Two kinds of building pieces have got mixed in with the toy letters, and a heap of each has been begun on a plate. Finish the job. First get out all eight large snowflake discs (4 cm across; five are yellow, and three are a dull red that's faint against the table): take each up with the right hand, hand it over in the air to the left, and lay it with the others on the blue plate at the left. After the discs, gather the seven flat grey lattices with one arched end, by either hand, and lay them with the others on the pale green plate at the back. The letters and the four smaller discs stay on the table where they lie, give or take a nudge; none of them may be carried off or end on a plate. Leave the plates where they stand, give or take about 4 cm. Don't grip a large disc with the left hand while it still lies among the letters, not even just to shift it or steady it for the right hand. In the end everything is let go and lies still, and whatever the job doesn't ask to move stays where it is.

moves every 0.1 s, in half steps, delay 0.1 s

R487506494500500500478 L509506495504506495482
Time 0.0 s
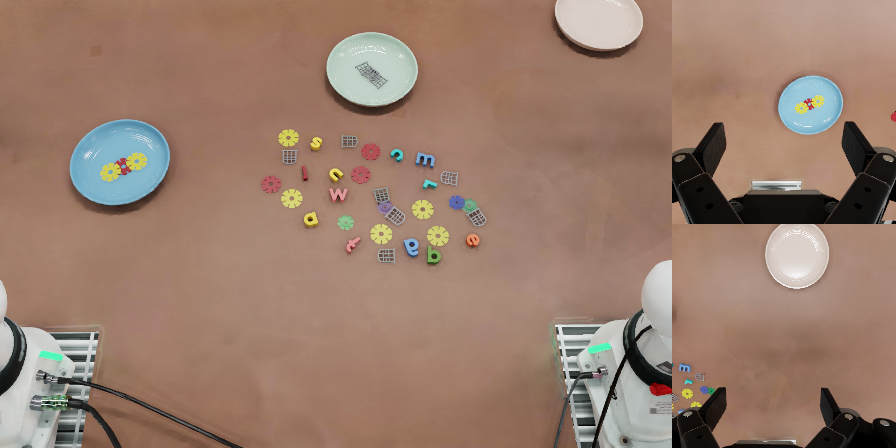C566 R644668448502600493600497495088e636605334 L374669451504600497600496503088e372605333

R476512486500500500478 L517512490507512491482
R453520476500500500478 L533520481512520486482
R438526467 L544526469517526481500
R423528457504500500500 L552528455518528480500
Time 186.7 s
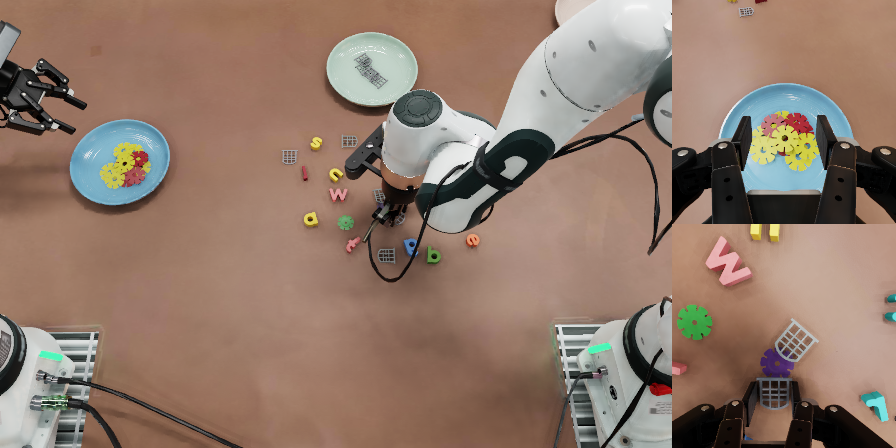C566 R537775380500600500566500576037e602619346 L392735412577561483478500402053e344611336

R504494495499500498465
R504496495499500498469
R504496495499500498469
R504496495499500498469
R504496495
R504496495
R504496495
R504496495
R504478495
R503460498
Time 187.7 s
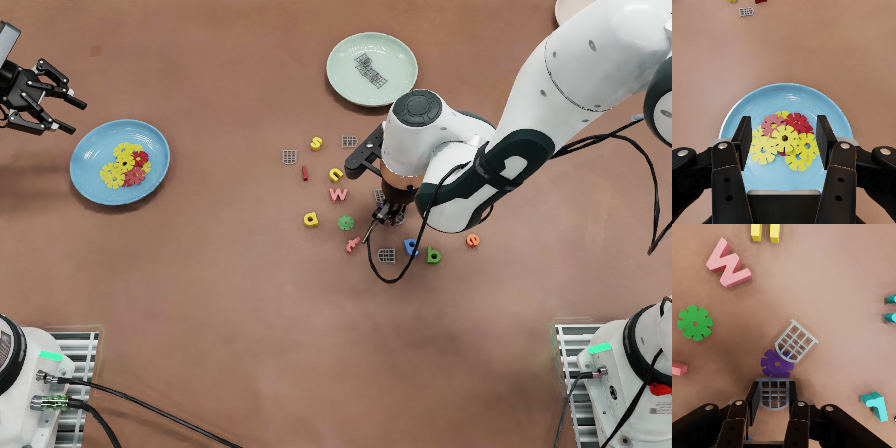C566 R537775380500600500565500576031e602618346 L392735412577561483478500402053e344611336

R501436513
R501412530500498500490
R502408555500494500490
R501414572499490503490
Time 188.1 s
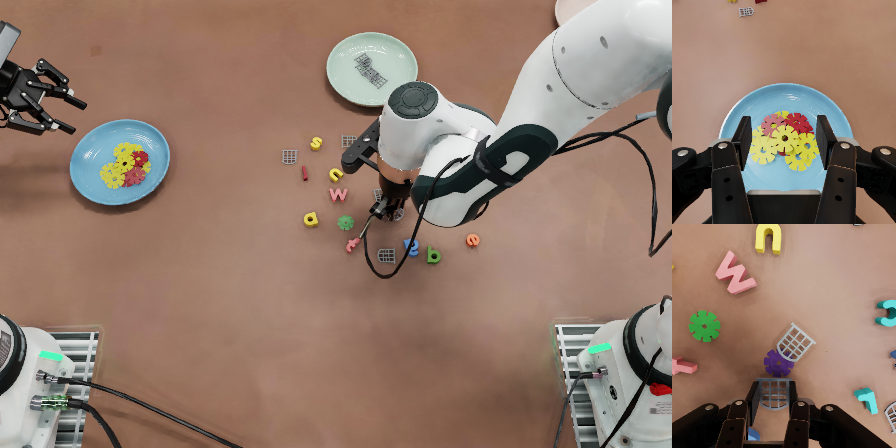C566 R536769382501600500565499576031e604617345 L392735412577561483478500402053e344611336

R499432584499488503490
R495448586497488502490
R492464588497486502490
R486474590495486503490
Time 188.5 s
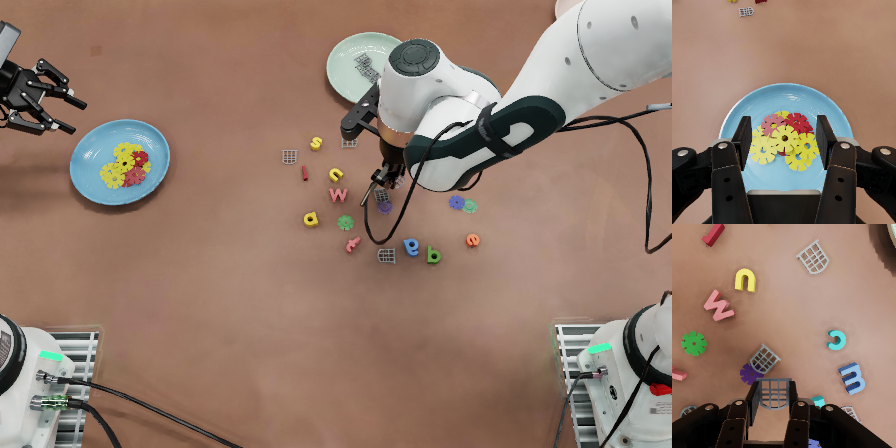C566 R536759395502600503562497579031e608614343 L392735412577561483478500402053e344611336

R480488591493486504490
R477498595492486502490
R475508599490486503490
R474514601490484503490
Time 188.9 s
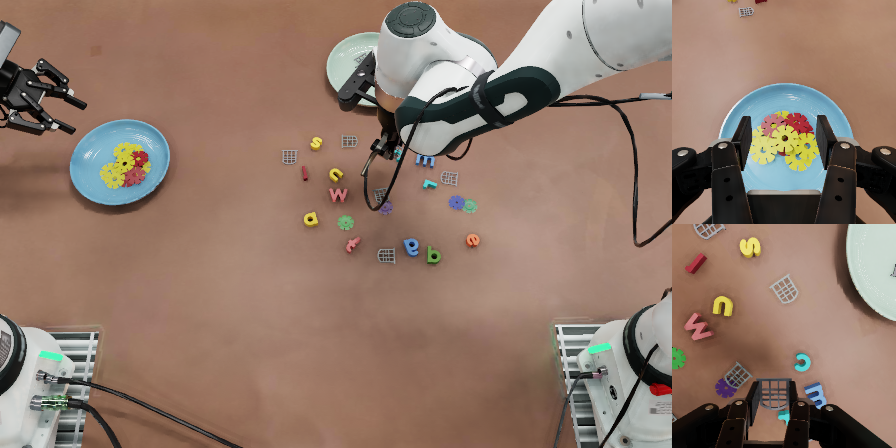C566 R535754408502600503557496582031e609616347 L392735412577561483478500402053e344611336

R475518603493484504490
R476520605493484504490
R478524604495484503490
R479524606495484503490
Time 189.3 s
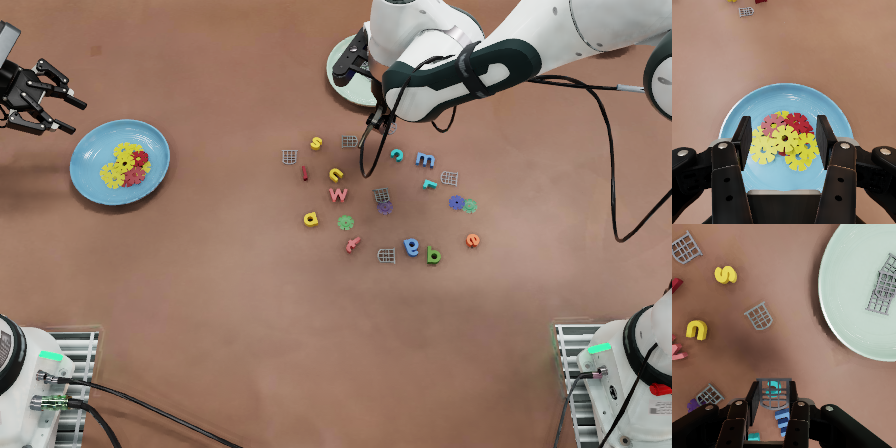C566 R533755422501600502552498585031e607623355 L392735412577561483478500402053e344611336

R479528606497484502490
R480532607497482502490
R480538607497482502490
R481542609498482501490
